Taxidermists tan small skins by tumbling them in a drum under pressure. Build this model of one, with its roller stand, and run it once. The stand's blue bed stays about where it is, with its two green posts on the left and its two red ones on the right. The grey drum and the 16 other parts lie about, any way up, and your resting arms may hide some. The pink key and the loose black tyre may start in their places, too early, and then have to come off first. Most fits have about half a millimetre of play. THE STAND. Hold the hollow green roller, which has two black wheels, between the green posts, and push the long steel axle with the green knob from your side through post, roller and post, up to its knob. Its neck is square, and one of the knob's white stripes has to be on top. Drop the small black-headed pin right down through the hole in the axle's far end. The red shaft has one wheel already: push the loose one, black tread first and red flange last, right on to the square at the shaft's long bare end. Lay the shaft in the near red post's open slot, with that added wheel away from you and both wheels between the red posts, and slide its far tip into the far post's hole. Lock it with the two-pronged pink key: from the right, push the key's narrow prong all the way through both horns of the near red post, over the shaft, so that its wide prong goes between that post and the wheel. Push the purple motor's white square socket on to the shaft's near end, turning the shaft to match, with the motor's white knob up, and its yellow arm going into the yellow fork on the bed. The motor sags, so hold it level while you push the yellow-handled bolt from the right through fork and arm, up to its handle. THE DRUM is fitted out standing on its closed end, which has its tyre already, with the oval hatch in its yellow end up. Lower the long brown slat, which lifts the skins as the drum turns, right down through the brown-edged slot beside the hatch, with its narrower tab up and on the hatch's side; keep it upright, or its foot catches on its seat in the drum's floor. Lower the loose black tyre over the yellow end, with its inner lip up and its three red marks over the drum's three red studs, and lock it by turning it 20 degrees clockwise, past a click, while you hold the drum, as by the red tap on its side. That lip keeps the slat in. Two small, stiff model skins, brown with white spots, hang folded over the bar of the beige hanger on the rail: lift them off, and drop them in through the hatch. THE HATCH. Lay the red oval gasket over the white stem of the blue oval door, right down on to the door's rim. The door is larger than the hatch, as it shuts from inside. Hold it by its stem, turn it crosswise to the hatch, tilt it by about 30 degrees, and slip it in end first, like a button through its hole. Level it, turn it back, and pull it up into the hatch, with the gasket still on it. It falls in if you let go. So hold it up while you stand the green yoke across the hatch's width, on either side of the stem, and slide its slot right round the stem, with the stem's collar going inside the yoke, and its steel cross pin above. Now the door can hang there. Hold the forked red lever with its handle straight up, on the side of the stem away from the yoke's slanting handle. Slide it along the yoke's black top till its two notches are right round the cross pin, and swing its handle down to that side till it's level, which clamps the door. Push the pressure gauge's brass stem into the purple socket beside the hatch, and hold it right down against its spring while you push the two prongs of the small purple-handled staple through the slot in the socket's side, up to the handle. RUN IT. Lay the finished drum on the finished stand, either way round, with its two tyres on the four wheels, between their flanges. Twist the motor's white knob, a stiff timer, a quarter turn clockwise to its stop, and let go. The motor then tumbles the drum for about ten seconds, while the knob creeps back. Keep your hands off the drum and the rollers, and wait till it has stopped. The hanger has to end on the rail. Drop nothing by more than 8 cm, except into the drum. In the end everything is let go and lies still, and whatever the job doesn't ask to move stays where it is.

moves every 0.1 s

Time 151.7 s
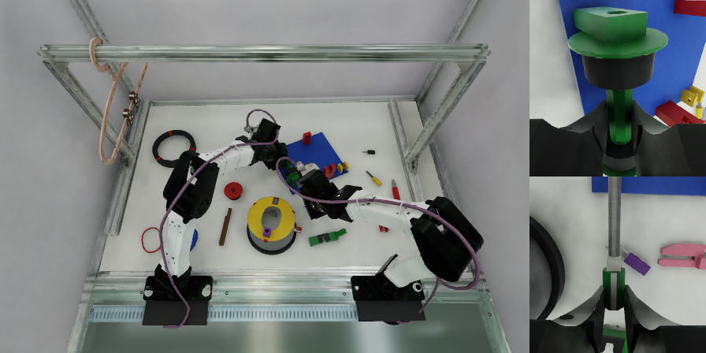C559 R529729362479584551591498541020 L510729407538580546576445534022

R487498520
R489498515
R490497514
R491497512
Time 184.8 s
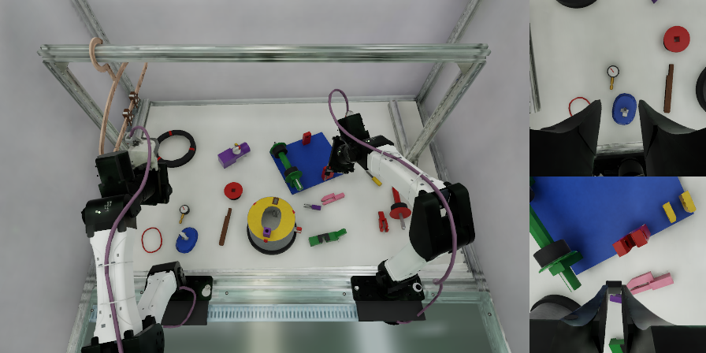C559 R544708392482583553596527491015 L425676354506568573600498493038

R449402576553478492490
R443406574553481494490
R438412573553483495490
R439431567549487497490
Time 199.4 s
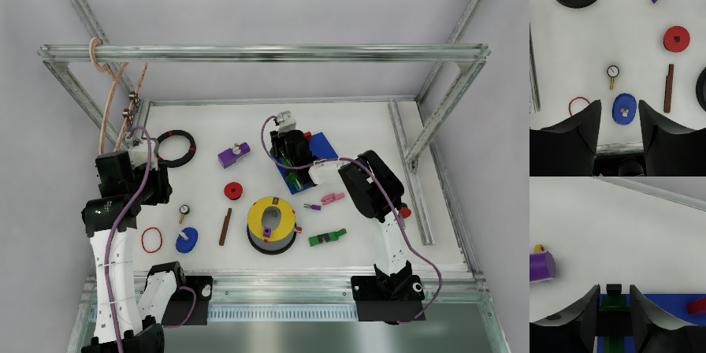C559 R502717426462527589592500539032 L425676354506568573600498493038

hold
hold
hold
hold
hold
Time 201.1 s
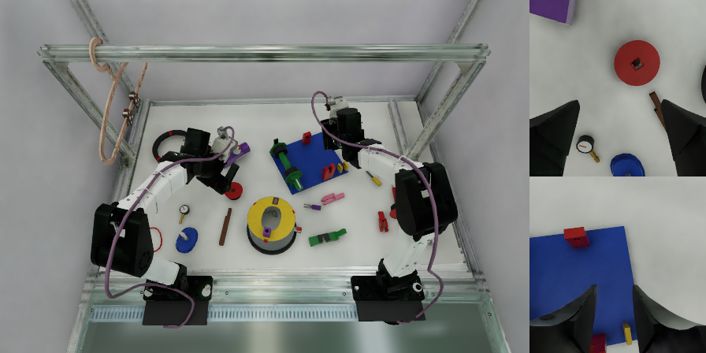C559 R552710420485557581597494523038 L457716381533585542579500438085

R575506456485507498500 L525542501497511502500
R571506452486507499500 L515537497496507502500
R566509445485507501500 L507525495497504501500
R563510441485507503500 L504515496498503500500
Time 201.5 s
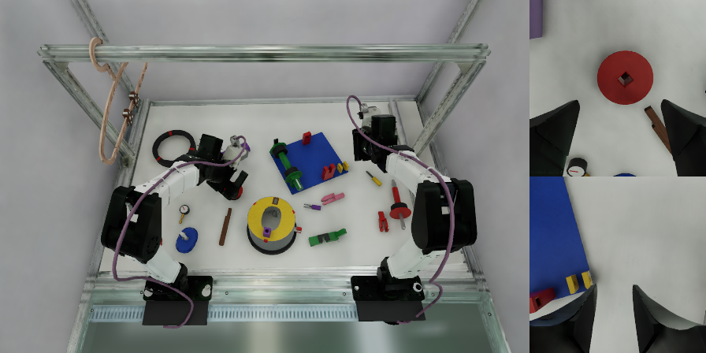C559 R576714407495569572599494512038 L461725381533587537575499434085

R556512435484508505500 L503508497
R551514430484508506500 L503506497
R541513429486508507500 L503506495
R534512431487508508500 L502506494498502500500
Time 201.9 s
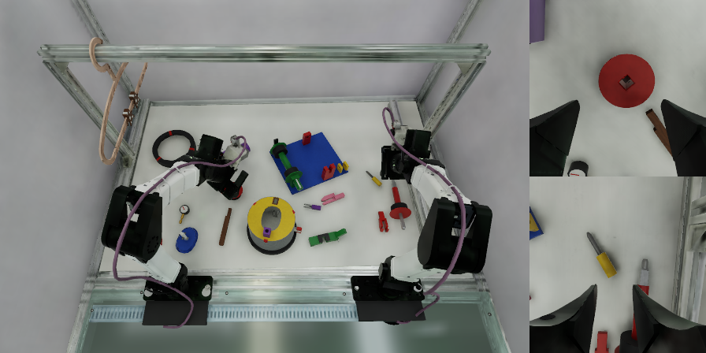C559 R596719387501579561600499499038 L461726382534586538575500434085

R525509442491507507500 L502506494498502500500
R519506453494507506500 L502504496
R511505471498504504500 L503503497
R508504484501503503500 L502501498
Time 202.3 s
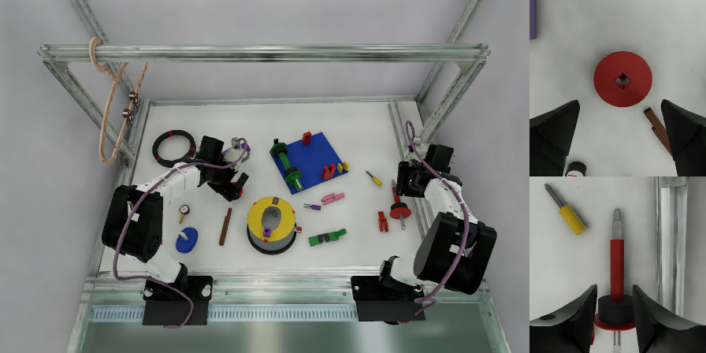C559 R604721374504583556599503489038 L461727381534587537574499433085

R501510495501501503500
R498516499500500503500
R497511503
R498507505
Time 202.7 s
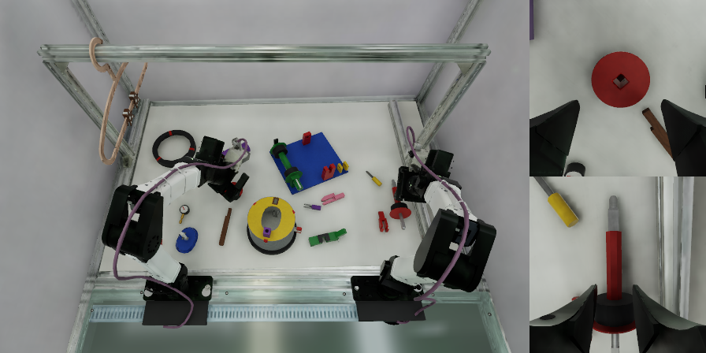C559 R604726372503585553599504488038 L462727380535587536573499432085

R498501505
R498498506503499501500
R498499504503499501500
R497499503
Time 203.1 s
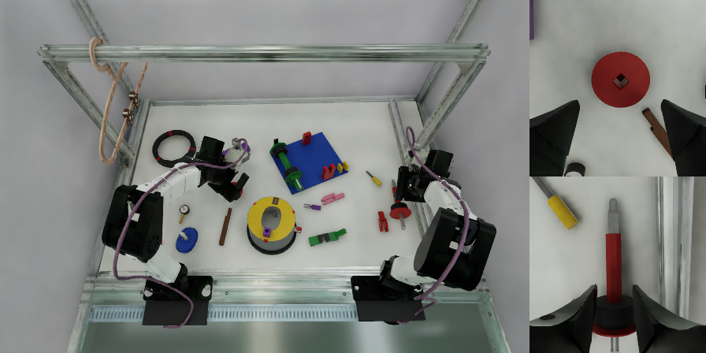C559 R604726372503584554599504488038 L462727380535587536573499432085

R498499503
R498499502
R499498502
hold
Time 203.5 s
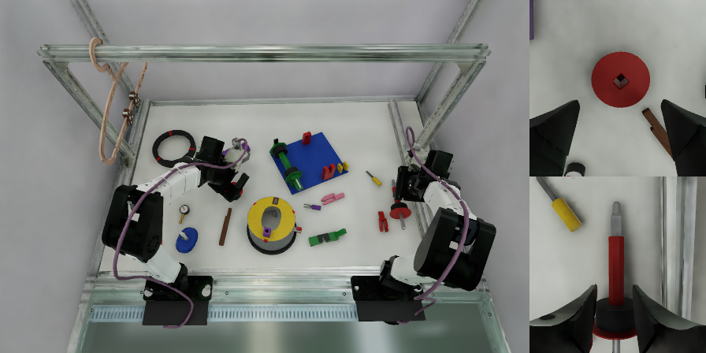C559 R604726373501583555599505489038 L462727380535587536573499432085

hold
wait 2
R501508503499499495500 L502509502
R501515506499499490500 L505515504
R503517506499499489500 L505517505
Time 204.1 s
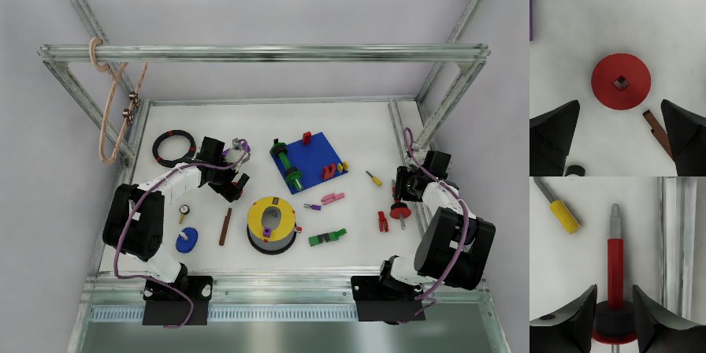C559 R604728374503583555599503490038 L462729380535587536573499432085

R503518507498499489500 L506519505
R507514508499500491500 L505515506
R508512509500500491500 L505513507
R506510506500500493500 L504510506
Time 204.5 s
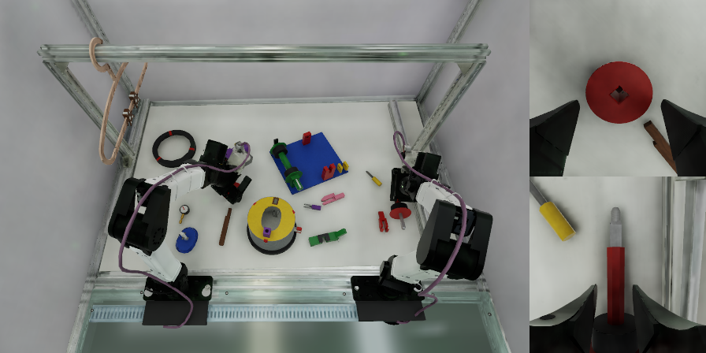C559 R604733375508583555600497491038 L463733381535587535573499431085

R504509505499499494500 L504510505
R504509505499499495500 L503509505
R503510505499499496500 L503510505
R503511505499500496500 L503511504
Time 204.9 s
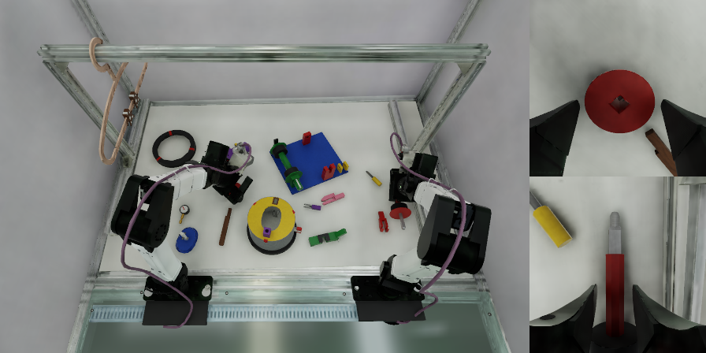C559 R604735376509583555599495491038 L464735382535587535572499431085

R502509503499500497500 L503510503
R502506503500500497500 L502507502
R502504501 L501505502
R502503501 L500503502
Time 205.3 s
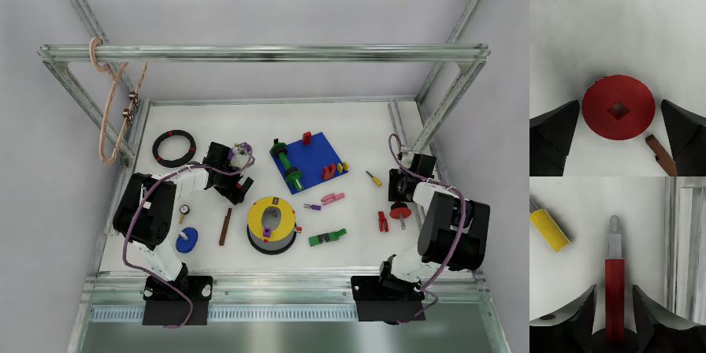C559 R604736377509583556599495491038 L465737383536586536572499431085

R501502500 L500503502
R501502500 L499503501
R501502500 L499503501
R501502499 L499503501
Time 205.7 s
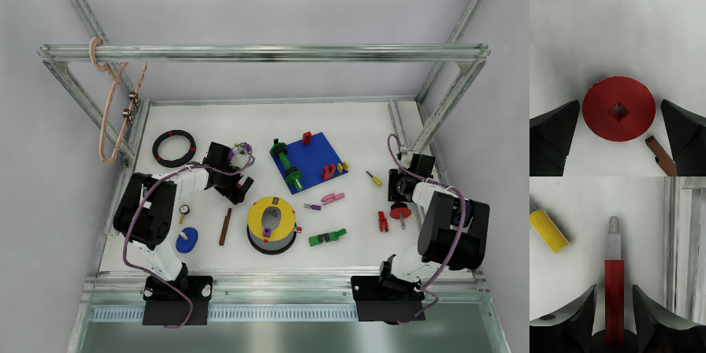C559 R604737377511583555599493491038 L465737383536586536573498431085

L499503501
hold
hold
hold
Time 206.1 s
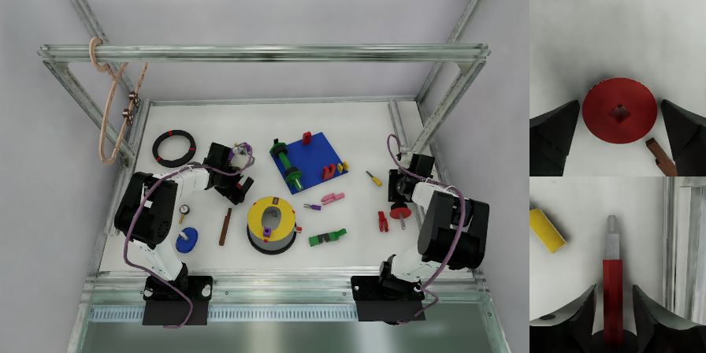C559 R605737377511583555599492491038 L465738383535587536574499432085

hold
hold
R499500500500499500469 L500499500500501500466
R499500500500500500469 L500500499500501500466
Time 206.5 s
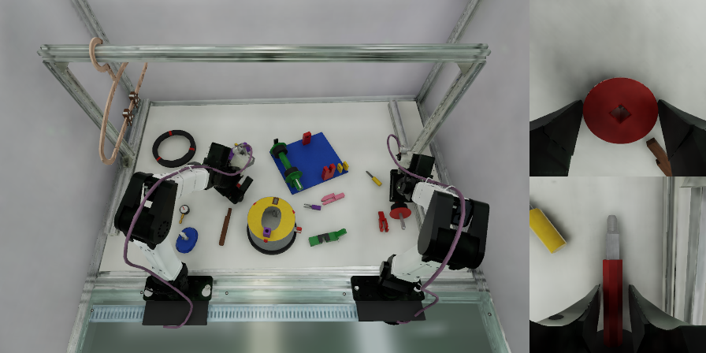C559 R605737377511583555599492491024 L465738383534587536574499432071

R499500500500500500478 L500499499500501500475
R499500500500500500490 L500499500500501500487
R499500500500500500490 L500499500500501500487
R499500500500500501490 L500499500500500500487
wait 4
R499491495497500500490 L498492495497500501490
R497482491495499501490 L495485490495500502490
R488467504497491497490 L496475490495500502490
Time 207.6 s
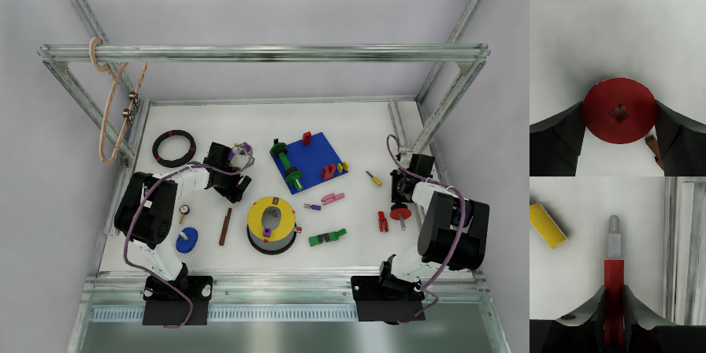C559 R604736376511585552599492492018 L464738381533588534574498432065

R481452520501484492490 L497466493497499501490
R465438543509473487490 L499460499499496497490
R454431555514467484490 L500460502500492494490
R441436554517463482490 L498468497496484490490
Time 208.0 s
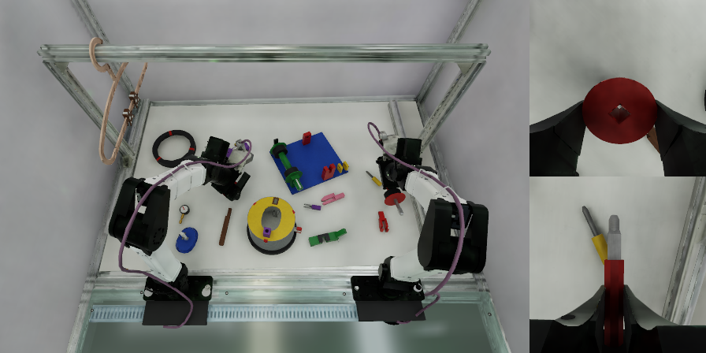C559 R591723387503580559597483518018 L464730380533589532575496434065

R433441552518462482490 L497475491492477486490
R427449544519463482490 L494478486487469482490
R423450542521464483490 L493480482484464480490
R420453537522465485490 L493482475479459477490
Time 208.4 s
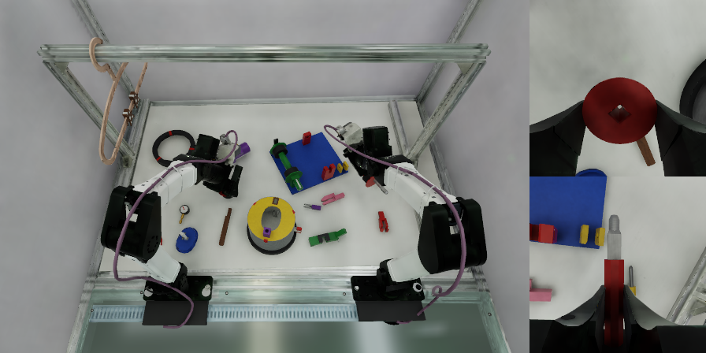C559 R566712396487573567579466552018 L461725378535587534589480458065

R417456533523466486490 L493483471476455475490
R415457525523468488490 L494482469473451473490
R412455520524469489490 L495480469471448471490
R410453512525470491490 L500476471467448470490
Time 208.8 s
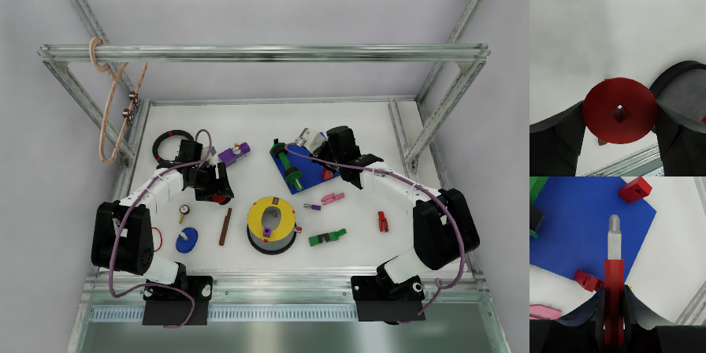C559 R538707398469566569551450570018 L457721370539586532590456507065

R410452506526471493490 L503474472464449469490
R412452498525473495490 L509469476459453468490
R413453492525474497490 L512465478454457466490
R421455489523477499490 L517454488450463465490
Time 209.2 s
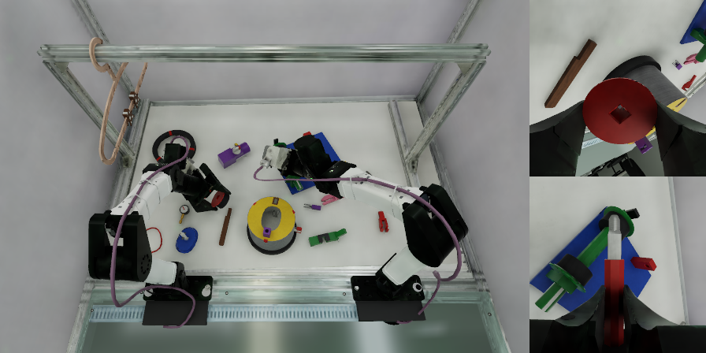C559 R511702392452558566523436573018 L458715364550584522561448560065

R429457486521479500490 L521442502448469464490
R445462489517485501490 L524439520449477464490
R456465492514489502490 L525441528450483464490
R473468500511494504490 L522450533455487467490
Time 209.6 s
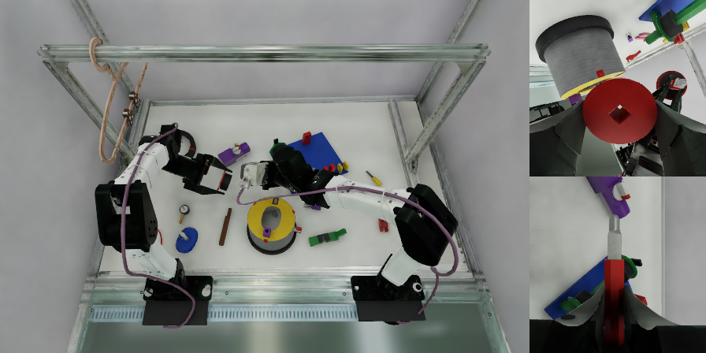C559 R495699384441554560507429570018 L463701374570571502532466589065

R484471507509498504490 L518455536459488469490
R491472511508501505490 L513464534466489474490
R492472512508501505490 L510470534471489477490
R492473512507501506490 L511479525480491483490
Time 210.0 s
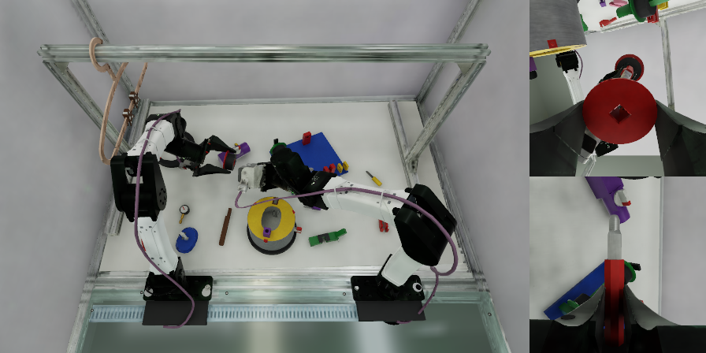C559 R494698384440553560505428569018 L467696387583555492520485597065

R492473511507501506490 L513485518487493488490
R493475510506501506490 L516486505491495492490
R495482507505501504490 L520486499493497494490
R499492504502501502490 L517487498495498494490
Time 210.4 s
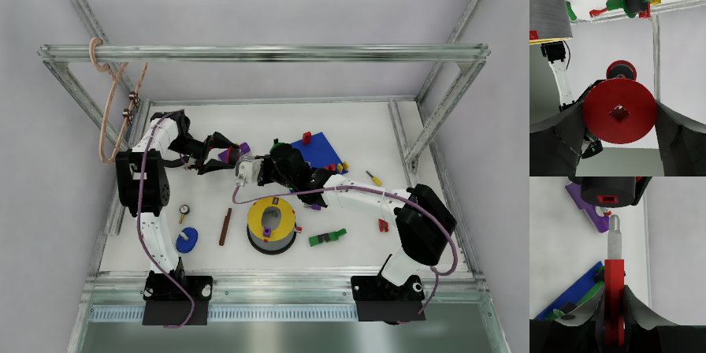C559 R491692386438546564510424564018 L470696390585552491516491598065

R501498501 L512487497496498494490
L505486498496498494490
L502485498497498495490
R501502499 L502484498497498495490
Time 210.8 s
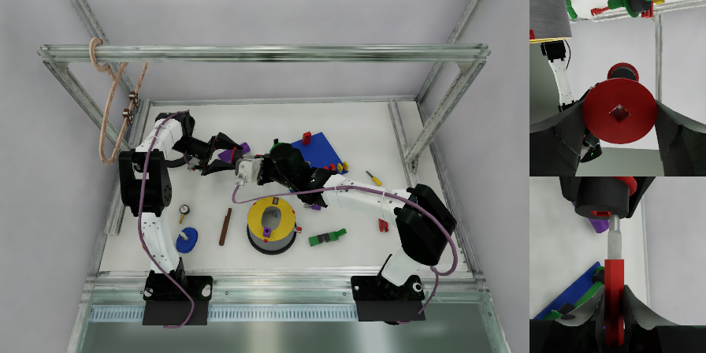C559 R491691386438546564510424564018 L472697389585551489517492598065

L501485498497498495490
R501502500 L501486498498498495490
L501487498498498496490
L500490498
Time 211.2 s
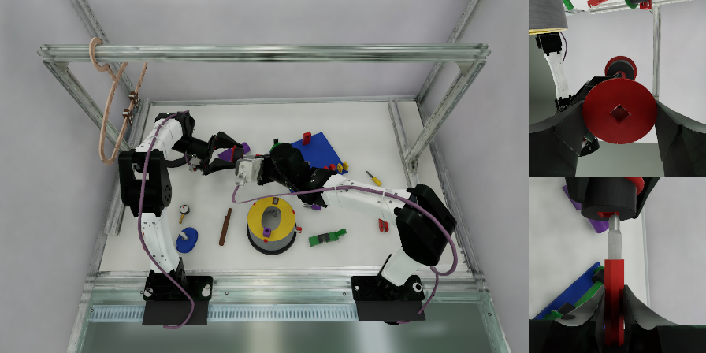C559 R491691386438546564510424564018 L473694389587548490515493599065

L499493498
L499497498
L498501499
L498503500
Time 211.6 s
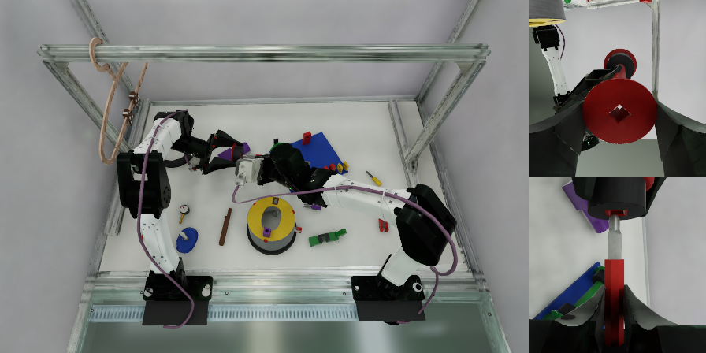C559 R491691386438546564510424564018 L473692389588547491514493599065

L499504500
L500504500
L500504500
L500503500
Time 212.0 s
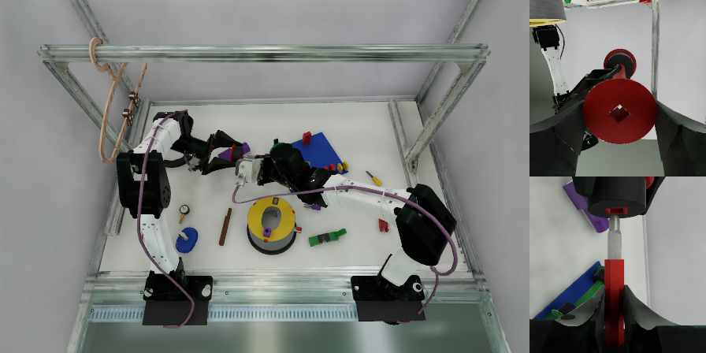C559 R492691386438546564510424564018 L473692389588547491514494599065

L500503500
L500503500
L500502500
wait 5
L500502501500500502490
L500502501500499503490
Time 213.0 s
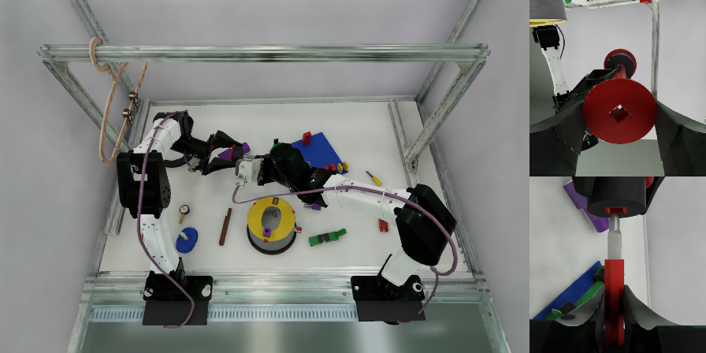C559 R492691386439546564510424564018 L473692389588547490514494599065

L501502500500499503490
L503502500500500503490
L505500498
L507498497
